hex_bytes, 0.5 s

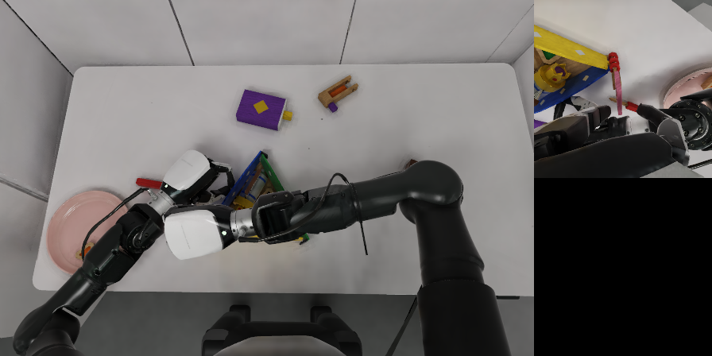R -176 724 137, -32 86 39, -88 -12 -46, 31, tips -12 126 171, -9 180 168, -14 119 104, -35 126 109, -55 129 107. L -110 806 248, 60 80 -3, 49 -34 80, 0, tips 1 140 168, -1 161 166, 10 120 106, 31 124 110, 49 127 105. Camera 849, -3 95 32, 100 3 0

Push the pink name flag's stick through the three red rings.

7B980B79581182181998E800800800800800800800800800800800800800800800800800800800800800FFF800800800800800800800800800800800800800800800
